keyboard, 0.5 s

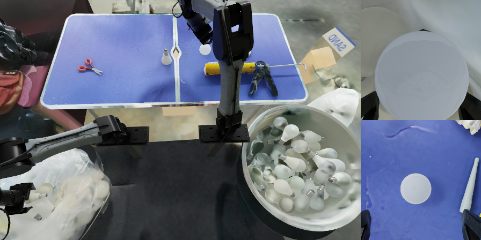R 126 596 705, 42 83 37, 53 10 -84, 86. L -651 901 14, -5 100 0, -11 -1 99, 73. Camera 938, 2 91 41, 100 -2 0

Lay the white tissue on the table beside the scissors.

R> d116 f29 w25 k2 e22 j1 L> d4 r89 w3 k1 q6 j5
